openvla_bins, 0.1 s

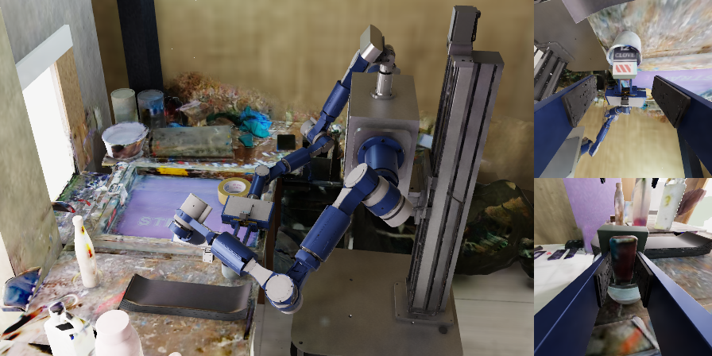R -89 207 1762, -24 75 -62, -97 -14 21, 25. L -123 189 1630, 26 23 94, -95 -13 29, 68. Camera 1367, 0 -83 -56

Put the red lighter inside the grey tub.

128 128 128 128 128 128 24 128 128 128 128 128 128 202
